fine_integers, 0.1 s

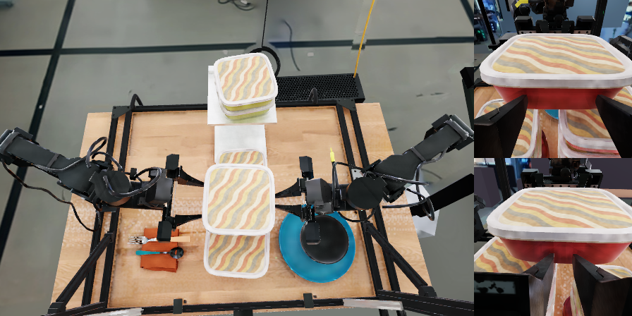R -115 -79 362, 5 96 -29, 100 -4 2, 17. L -108 88 371, -5 -96 -27, -100 6 -2, 65. Camera -256 16 968, 38 -2 -92, -4 -100 0
-11485,-7940,36244,-14534,-14084,-10982,1719,-10797,8762,37054,13503,-14513,10501,6537

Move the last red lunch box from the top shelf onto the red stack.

-12656,-7623,35762,-14611,-14018,-11060,1662,-11801,8682,36359,13506,-14489,10499,6554
